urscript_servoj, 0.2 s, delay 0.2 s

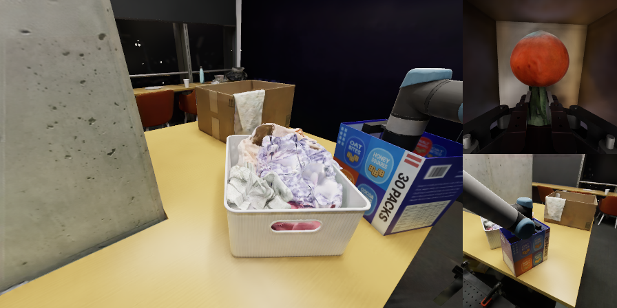R joints -214 -63 106 -133 -90 -4, 557 -210 87, 0 0 -100, -50 -87 0, 17. Camera 520 431 425, 66 -59 -47, -68 -74 -2
servoj([-3.7273, -1.0973, 1.8480, -2.3186, -1.5738, -0.0630])
rq_move(203)

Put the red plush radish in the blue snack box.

servoj([-3.7272, -1.0973, 1.8494, -2.3190, -1.5738, -0.0630])
rq_move(128)
